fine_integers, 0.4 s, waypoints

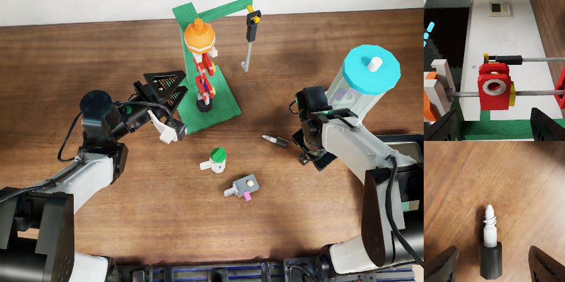R 288 -259 48, 14 -24 -96, -83 -55 2, 56. L 384 62 246, 57 -82 -1, 0 1 -100, 58. Camera -1 5 890, 36 0 -93, -4 -100 -1
28783,-25894,4788,26226,-14045,3500,5570,38414,6213,24596,-5863,18879,-18680,5806

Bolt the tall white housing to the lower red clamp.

29185,-26472,2528,26269,-13912,3509,5586,38430,6194,24624,-5853,18867,-18691,5922
